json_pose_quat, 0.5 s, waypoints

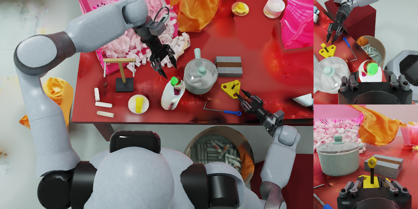R 467 -452 60, 82 51 -25, 52 -85 0, 34. L 454 -100 285, -36 -46 -81, -78 62 0, 61. Camera -39 -33 1208, 36 -1 -93, 0 -100 1
{"right": {"position": [0.467, -0.452, 0.060], "rotation": [0.165, -0.761, -0.216, -0.588], "gripper": 0.034}, "left": {"position": [0.454, -0.100, 0.285], "rotation": [0.278, 0.415, -0.856, 0.134], "gripper": 0.061}}

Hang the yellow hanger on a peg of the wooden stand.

{"right": {"position": [0.475, -0.458, 0.054], "rotation": [0.162, -0.766, -0.211, -0.585], "gripper": 0.032}, "left": {"rotation": [0.278, 0.416, -0.856, 0.135], "gripper": 0.062}}
